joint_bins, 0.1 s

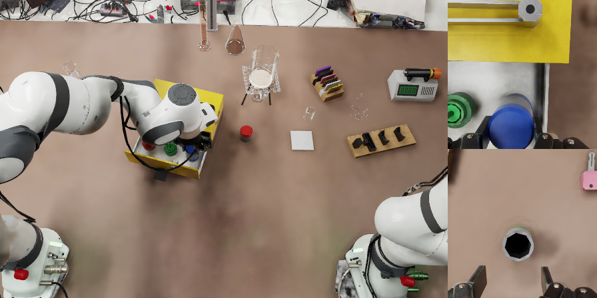R joints -20 19 -26 -127 16 143 -90, 381 -926 110, 0 0 -100, 51 -86 0, 62. L joints -58 19 2 -126 4 146 -46, 327 64 103, 6 -1 -100, -23 -97 -1, 46. Camera -198 -30 1184, 44 -1 -90, 2 -100 2

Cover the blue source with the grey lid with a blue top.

128 128 128 128 128 128 128 179 130 128 127 127 126 129 130 178
